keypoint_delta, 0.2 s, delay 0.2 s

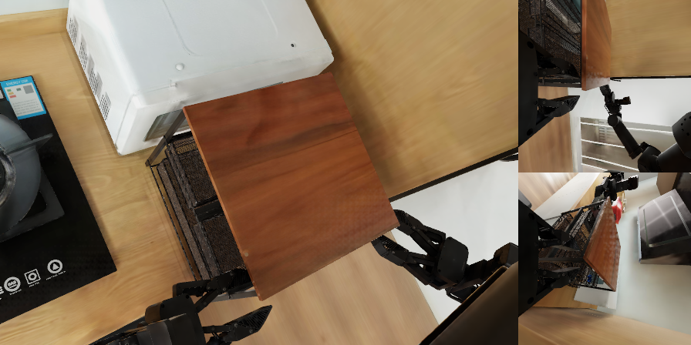R 529 602 186, -83 26 49, 51 -1 86, 40. L 282 599 55, 92 14 37, 37 0 -93, 41. Camera 817, 40 85 35, 90 -43 0

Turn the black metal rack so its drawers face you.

R494498504512501519489502479 L505499501490499525508499479
